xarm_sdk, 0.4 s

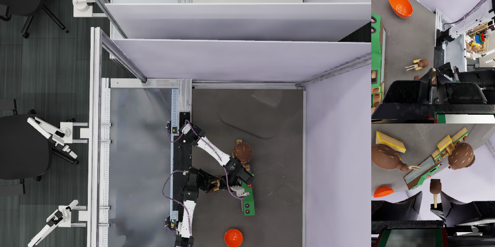R 180 -6 204, 64 17 -75, 29 85 44, 52. L 220 -37 256, -28 -83 -48, -82 -5 58, 7. Camera 56 289 2009, -3 2 -100, 100 1 -3
right.set_servo_cartesian([180.4, -6.1, 203.9, 149.2, 29.7, 144.4])
right.set_gripper_position(498)
left.set_servo_cartesian([219.8, -36.6, 255.5, 129.5, -41.6, -47.5])
left.set_gripper_position(69)

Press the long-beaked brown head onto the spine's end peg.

right.set_servo_cartesian([187.4, -4.9, 211.1, 148.9, 31.4, 144.3])
right.set_gripper_position(494)
left.set_servo_cartesian([216.2, -35.4, 248.5, 128.0, -38.8, -46.6])
left.set_gripper_position(0)
